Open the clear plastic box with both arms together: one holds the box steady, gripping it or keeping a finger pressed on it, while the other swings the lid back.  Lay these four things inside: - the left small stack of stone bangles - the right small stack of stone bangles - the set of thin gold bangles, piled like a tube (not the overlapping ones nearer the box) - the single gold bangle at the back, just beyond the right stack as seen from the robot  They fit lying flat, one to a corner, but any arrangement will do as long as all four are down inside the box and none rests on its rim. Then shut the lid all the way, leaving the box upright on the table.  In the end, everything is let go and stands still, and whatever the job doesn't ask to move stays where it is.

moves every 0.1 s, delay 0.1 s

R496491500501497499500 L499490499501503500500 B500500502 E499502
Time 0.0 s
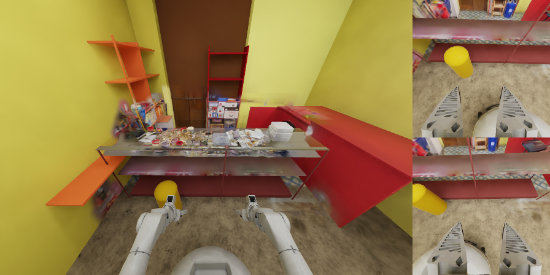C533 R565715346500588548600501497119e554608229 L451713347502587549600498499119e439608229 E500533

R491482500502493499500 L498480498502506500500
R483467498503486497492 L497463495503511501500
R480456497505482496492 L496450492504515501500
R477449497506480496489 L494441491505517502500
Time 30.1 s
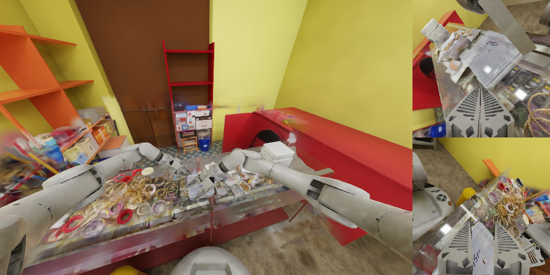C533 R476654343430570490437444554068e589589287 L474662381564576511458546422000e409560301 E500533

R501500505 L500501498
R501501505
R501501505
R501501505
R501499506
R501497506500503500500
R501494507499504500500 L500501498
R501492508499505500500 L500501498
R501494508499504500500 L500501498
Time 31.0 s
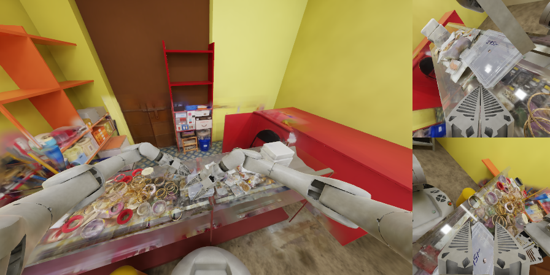C533 R476652343430570491438445556068e589589287 L474662381564576511458546422000e409560301 E500533

R501495507499504500500 L501501498
R501497507500503500500 L501501498
R502498506 L501501498
R502499506 L501501498
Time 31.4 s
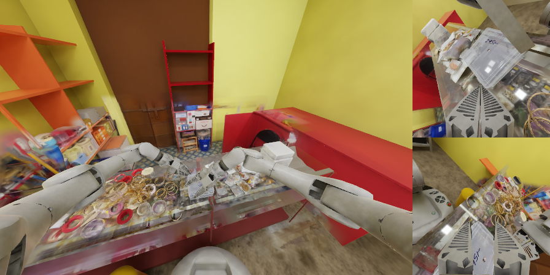C533 R476651344430570492439446557068e590589287 L474662381564576511458546422000e409560301 E500533

R501500506 L501501498
R501500505 L501501498
R501500505 L500501498
R501500505 L500501498
R501500505 L501501498
R501497507499503500500 L501501498
R501494508499504500500 L501501498
R501490510498507500500 L501501498
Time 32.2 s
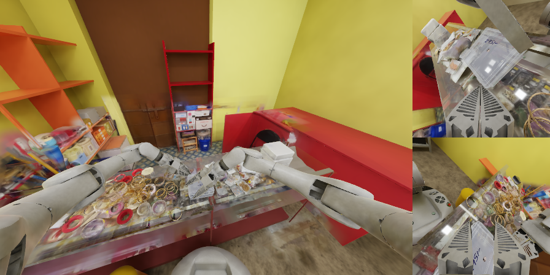C533 R476650344430571492440447559068e590589287 L474662381564576511458546422000e409560301 E500533

R502487512497510500500 L501501498
R503485513495515500500 L501501498
R504484515494518500500 L501501498
R506484516492522500500e513499492 L501502498
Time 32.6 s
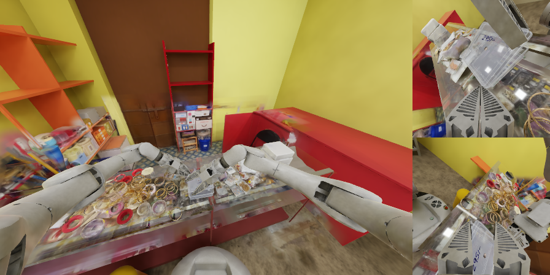C533 R476643347429570499451451572068e593589285 L474662381564576511458546422000e409560301 E500533

R507483517490524500500e511499493 L501502497
R508482520489524500493 L500503497
R507482521488524501493 L500504497
R505483522488521503490 L500504497
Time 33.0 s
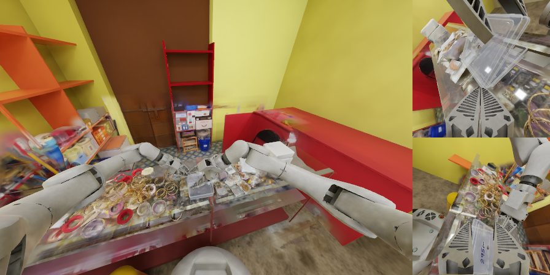C533 R478636353429570509474462589064e595589283 L474662381564576510458546422000e409560301 E500533

R504484522488518503494 L500505496
R503488520490515503494 L500505496
R502489517492512502500 L499503498
R501495511496507501500
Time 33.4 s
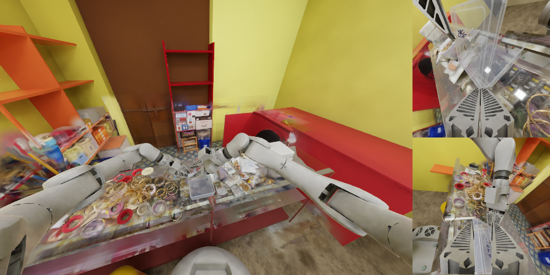C533 R479629361429569515499477597053e591590285 L474663380564576510457546422000e409561301 E500533

R501498506499503500500
R502499503
R502499503
R501499503
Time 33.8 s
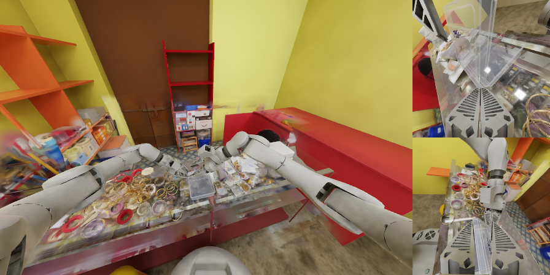C533 R479629361430569516501478598053e590590286 L474663380564576510457546422000e409561300 E500533

R501500503
R501500503
R501500502
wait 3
L494493503
L487486505
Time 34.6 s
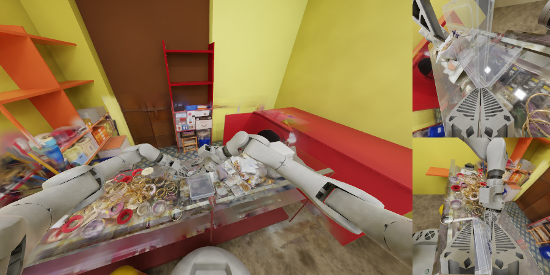C533 R479629362430569516501478598053e590590286 L474663379564577510457546422000e408560300 E500533

L476470504499499499500
L469459501
L479469484495491498514
L492482469489484497508
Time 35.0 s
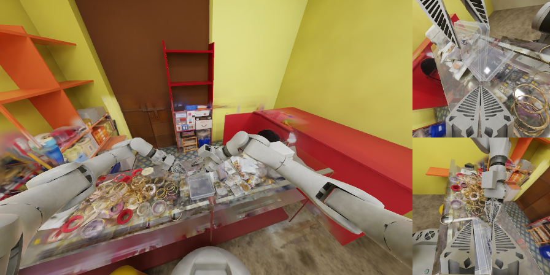C533 R479629362430569516501478598053e590590286 L466652379565576510459545421001e402556296 E500533

L500498450483479496511e456487447
L503504446482478495505e464482451
L503505447482478496511
L505504448482479496509
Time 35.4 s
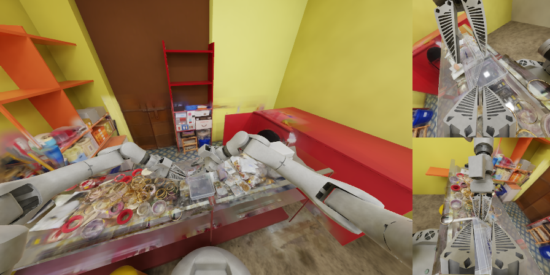C533 R479629362430569516501478598053e590590286 L468648363567573513486530406013e387551278 E500533

L506505447482479495512
L506505448482479495508
L516510460486484497508
L526514474490489498505
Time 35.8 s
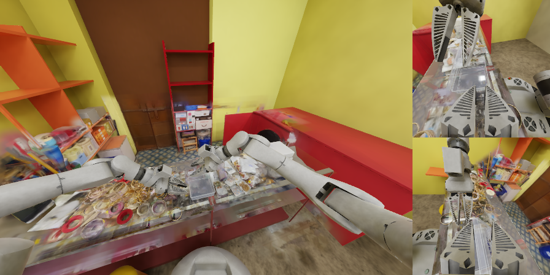C533 R479629362430569516501478598053e590590286 L473649344569571516515508401026e381543266 E500533

L538520489494495498500e505531503
L543526499497499499500e511546509
L533530497497500499500
L520524500
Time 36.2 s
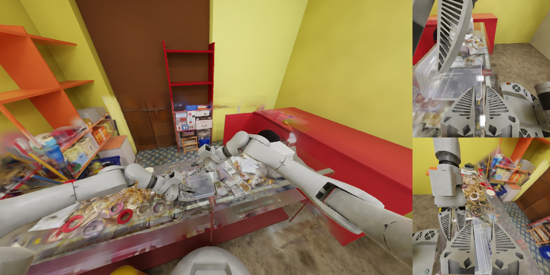C533 R479629362430569516501478598053e590590286 L486657341569571516521501402029e383551267 E500533

L507513503
L502504502
L499501502
L499501501
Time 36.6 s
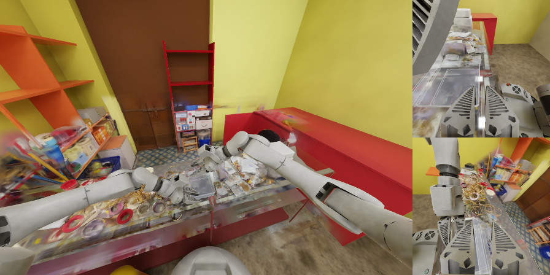C533 R479629362430569516501478598053e590590286 L490661341569570515521500402029e385557269 E500533

L499501501500499500471
L499501501500499500471
L500501500500500500489
hold
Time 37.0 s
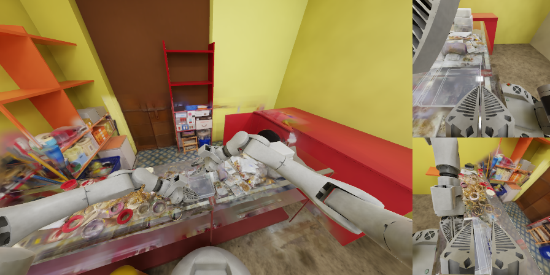C533 R479629362430569516501478598053e590590286 L489662341569571516522500402002e385557269 E500533

hold
hold
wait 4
R505497507498499499495
R510494513496498498495
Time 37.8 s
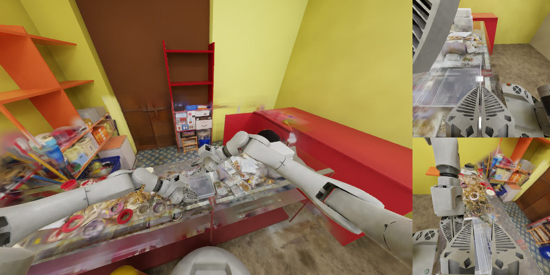C533 R480629363430570516501479598051e589588288 L489662341569570516522500402002e385557269 E500533

R517489526493497496489
R521486537491496494491
R522487548494498493490
R519490550496498493494e481454542
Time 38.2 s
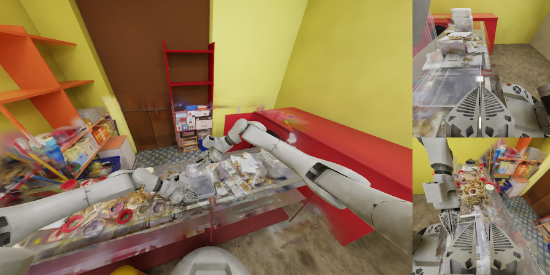C533 R487627373435576506497490599038e586580298 L489662341569570516522501402002e385557269 E500533

R514496539497499494494e484460533
R512490535499500496500
R504494516
R499497505
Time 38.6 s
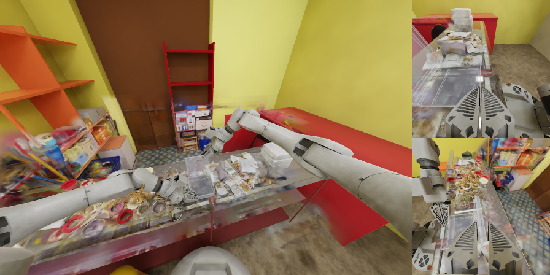C533 R493626387441581502495495600031e579567310 L489662341569570516522501402002e385557269 E500533

hold
R500502498
R501501498
R501501498
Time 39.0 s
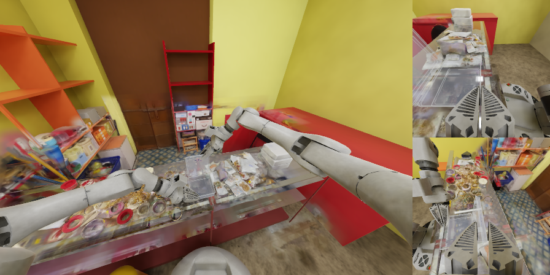C533 R493625388441581502495494600031e578566310 L489662341569570516522501402002e385557269 E500533

R501501499
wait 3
L499500500500500500519
L500500500500500500519
L500500500500500500515
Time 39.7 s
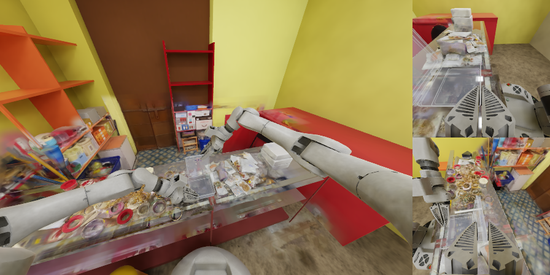C533 R493625387441581501495495600031e578566310 L489662341569571516522500402018e385557269 E500533

hold
hold
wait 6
L494491499
L488483498
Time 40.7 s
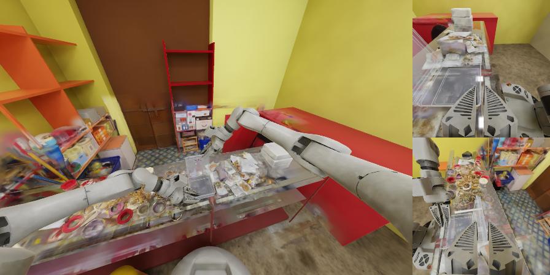C533 R493625387441581501495495600031e578566310 L488661341569571516522501402019e384555268 E500533

L478471499499498500500
L470464500499496501500
L463476520498488505500
L460491539497480508500
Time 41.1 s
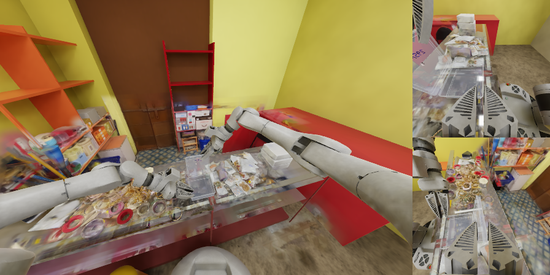C533 R493625387441581501495495600031e578566310 L480650343567572519527500404019e381546265 E500533

L461498551496476509500e502510501
L463499555496475508500e505524507
L467509547492474506500
L467506550492474507500
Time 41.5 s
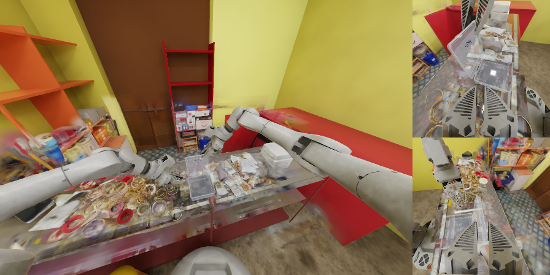C533 R493625387441581501495495600031e578566310 L463649363549580535557501418019e382548267 E500533

L467497558494474506500
L469495558494474505500
L474503551494478504500
L481509544494481502500
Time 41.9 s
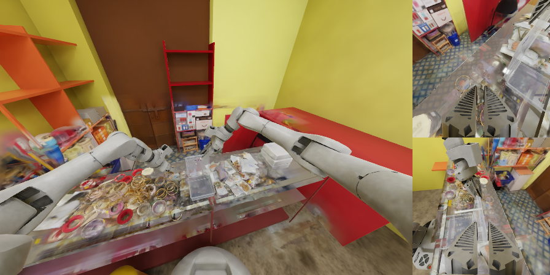C533 R493625387441581501495495600031e578566310 L447651384526588541583501444019e390558279 E500533

L490514527496489501500
L499515512498496500500e508496514
L501509504e501494506
L497498506
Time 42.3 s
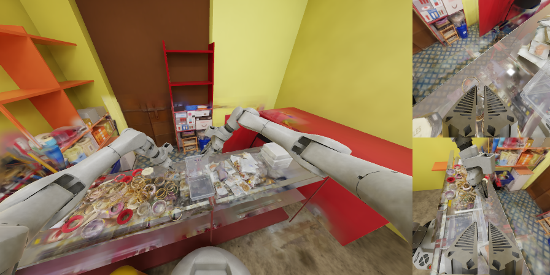C533 R493625387441581501495495600031e578566310 L443658393520590539589500455019e397561289 E500533

L499497504
L500498502
L500498502
L500498502
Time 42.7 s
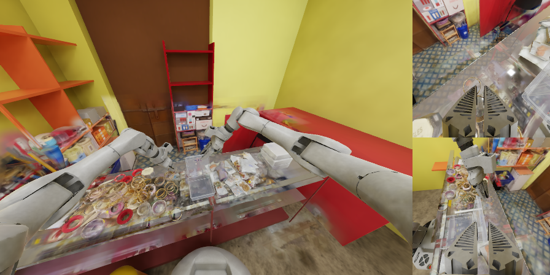C533 R493625387441581501495495600031e578566310 L443657393520590539589500455019e397560289 E500533

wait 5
L503508503
L504517506
L505520507
L505517509
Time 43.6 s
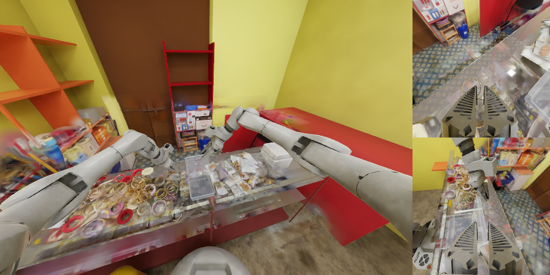C533 R493625387441581501495495600031e578566310 L444661395520590539590500456019e398561290 E500533

L503511506
L501507503
L500504500e499494502
L500502499e498494502
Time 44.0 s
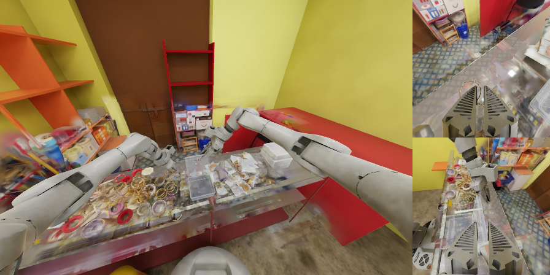C533 R493625387441581501495495600031e578566310 L445665397520590539590500456019e400562292 E500533

L500500500 B500500500
L500500500
hold
L501503497
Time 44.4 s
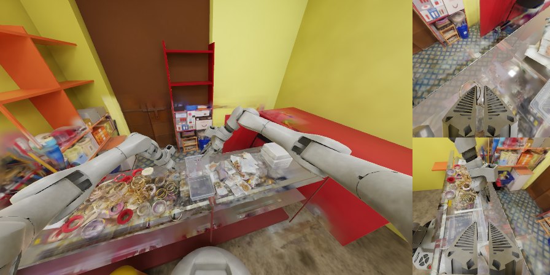C533 R493625387441581501495494600031e578566310 L445665397519590540590500456019e400560293 E500533

L501503497
L501502498
L501502498
L501502498499500500495
L500502498499500500495
L500502498499500500495
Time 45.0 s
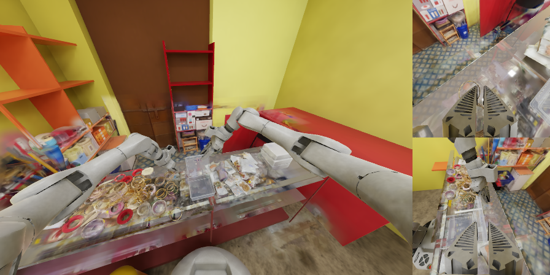C533 R493625387441581501495495600031e578566310 L446665397520590540590500456016e400561293 E500533

L500501499500500500495
L500501499500500500495
L500501499500500500495
L499500500500500500495
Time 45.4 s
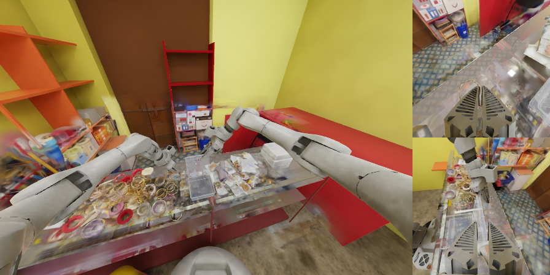C533 R493625387441581501495495600031e578566310 L446665397520590539590500456003e400561293 E500533

hold
hold
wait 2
L500491500
L500481500
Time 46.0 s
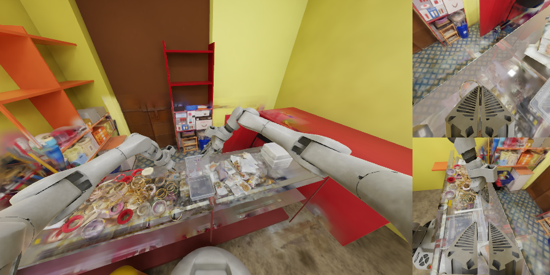C533 R493625387441581501495495600031e578566310 L446664396520590539590499456002e400560292 E500533

L499469501
L499460502
L507465486500505500499e486480494
L514475470500510500499e481479487
